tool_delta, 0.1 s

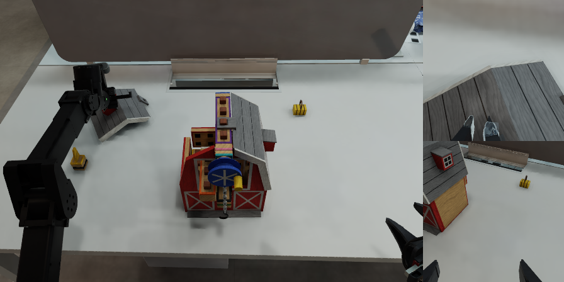R 306 486 235, -42 31 85, 90 0 44, 60. L -342 632 710, -11 63 77, 99 0 14, 11. Camera 701, -3 77 64, 100 3 0

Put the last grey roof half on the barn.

R500500500500500500500 L482507481500487500499
